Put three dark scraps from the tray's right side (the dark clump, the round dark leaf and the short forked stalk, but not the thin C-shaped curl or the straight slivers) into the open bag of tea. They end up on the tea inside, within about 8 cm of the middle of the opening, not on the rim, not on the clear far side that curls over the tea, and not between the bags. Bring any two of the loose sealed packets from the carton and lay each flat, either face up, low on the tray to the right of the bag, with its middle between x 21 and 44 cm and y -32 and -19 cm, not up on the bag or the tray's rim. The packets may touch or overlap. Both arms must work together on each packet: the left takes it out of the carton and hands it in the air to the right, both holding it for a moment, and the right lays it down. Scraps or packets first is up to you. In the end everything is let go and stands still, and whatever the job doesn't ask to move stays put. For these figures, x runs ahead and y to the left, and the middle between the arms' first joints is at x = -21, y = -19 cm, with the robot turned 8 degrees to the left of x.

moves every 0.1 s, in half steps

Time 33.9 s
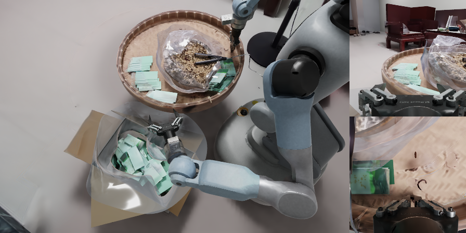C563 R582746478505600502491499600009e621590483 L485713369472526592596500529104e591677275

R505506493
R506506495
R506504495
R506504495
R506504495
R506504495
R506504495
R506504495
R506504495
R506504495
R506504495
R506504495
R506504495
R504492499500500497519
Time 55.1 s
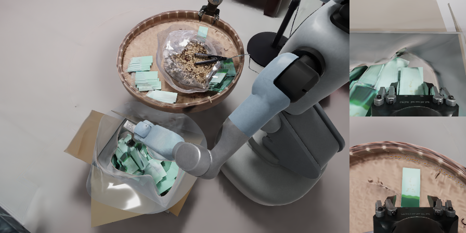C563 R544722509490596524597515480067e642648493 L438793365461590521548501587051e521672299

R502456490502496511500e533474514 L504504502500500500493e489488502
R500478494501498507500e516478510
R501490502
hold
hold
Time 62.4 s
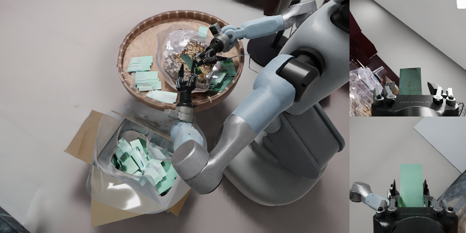C563 R521693409436488424442572538051e658683475 L515686411510467594563429468070e515640286

R539498548501524473490 L492534423
R548490559501530465490 L488542400
R559484563500532463504 L488544403
R556480560501532465500 L491540413
R556486560501532462500 L493528437
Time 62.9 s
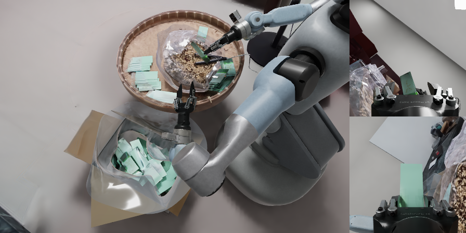C563 R532693428416514447483585549051e684673479 L513693389510467594563429468070e516637284

R555486561501532462500 L493522456
R551490562503532463500e565454499 L496510477
R545494564501532465500e550460499 L497506490
R539498570500532463500
R535502575501534462500 Le518508487
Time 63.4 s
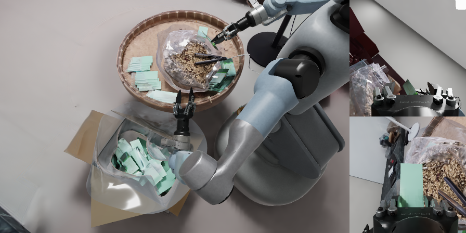C563 R544695446415546473531583547051e697662480 L512695385510468594563429469070e521639280

R531502579504534462500 Le523510483
R527508577504532462490
R521510582503534463490
R518514582503534463504e445514519
R513520586503534463500e430518520 Le525512483
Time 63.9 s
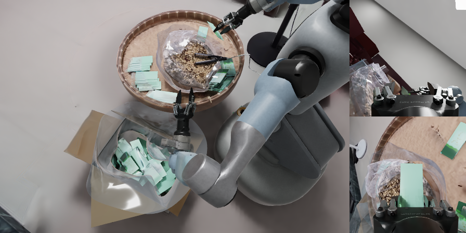C563 R552700467434575499571563532051e689660485 L512695385510468594563429469070e523641278

R511522586501536462500 Le530514480
R509526590501536462490
R509528587501536462490
R511538586500536460504
R508544583500536460500e412428539 Le530514482
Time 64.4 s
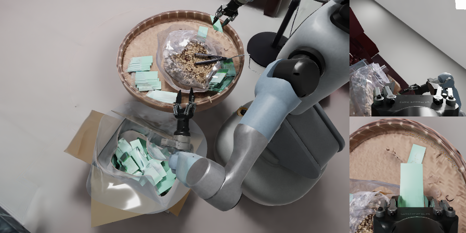C563 R555709488467593515594533506051e667659491 L512695385510468594563429469070e526642276

R510574573502536459500e415408539 Le533518480
R511594575506536458500 L496498498
R510618539501530465490
R508624522501524473504
R511610506500516482500 Le531516484
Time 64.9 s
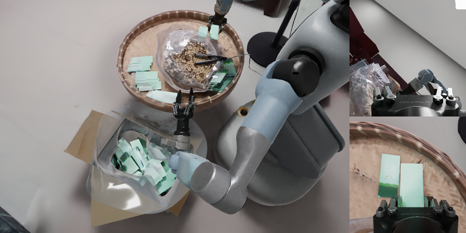C563 R556731498497598520598506483051e647650494 L512695385510468594564429469070e529644274

R510590502501512486500 Le535520483
R503558503502508493500e475506492
R501542502e485498497
R504518507502500499490
R501504502500500500504 Le519510492
